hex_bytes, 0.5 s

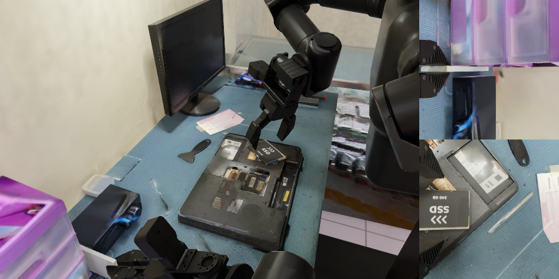R 166 536 743, -10 98 18, 89 1 46, 90. L -180 552 352, -80 51 33, 39 1 92, 9. Camera 604, 0 58 82, 100 0 0

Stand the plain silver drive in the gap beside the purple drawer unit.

7F480A8D57F88008042968A37FD93B800800800FFF
